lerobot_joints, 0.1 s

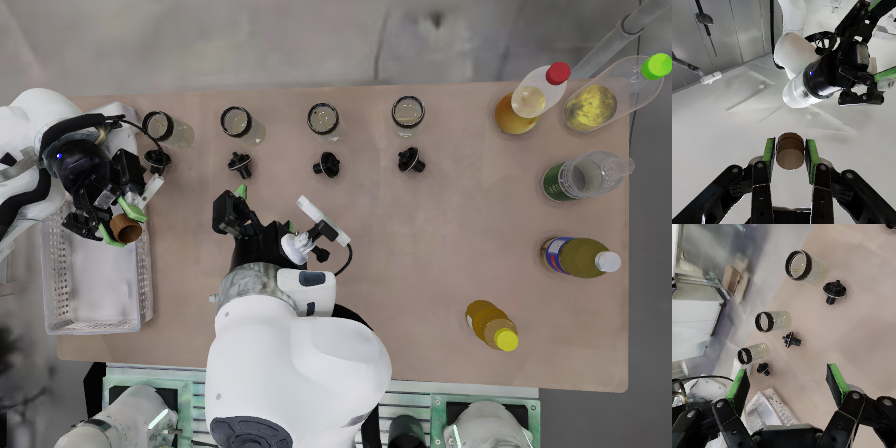R joints 44 -10 -4 -131 -36 154 121, 482 -16 251, 61 21 -76, -55 -57 -60, 82. L joints 17 27 -22 -102 -79 54 -56, 454 139 350, -60 -71 38, 76 -65 -1, 33. Camera 449 -206 852, 1 14 -99, 0 -99 -14
{"right_j1.pos": 44.5, "right_j2.pos": -10.4, "right_j3.pos": -3.7, "right_j4.pos": -130.9, "right_j5.pos": -36.2, "right_j6.pos": 154.4, "right_j7.pos": 120.8, "right_grip.pos": 100, "left_j1.pos": 16.7, "left_j2.pos": 27.2, "left_j3.pos": -22.3, "left_j4.pos": -101.6, "left_j5.pos": -79.2, "left_j6.pos": 53.6, "left_j7.pos": -56.2, "left_grip.pos": 40}

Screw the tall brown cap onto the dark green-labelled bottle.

{"right_j1.pos": 43.8, "right_j2.pos": -10.2, "right_j3.pos": -3.7, "right_j4.pos": -129.5, "right_j5.pos": -36.9, "right_j6.pos": 148.1, "right_j7.pos": 120.2, "right_grip.pos": 100, "left_j1.pos": 16.7, "left_j2.pos": 27.2, "left_j3.pos": -22.3, "left_j4.pos": -101.6, "left_j5.pos": -79.2, "left_j6.pos": 53.6, "left_j7.pos": -56.2, "left_grip.pos": 0}
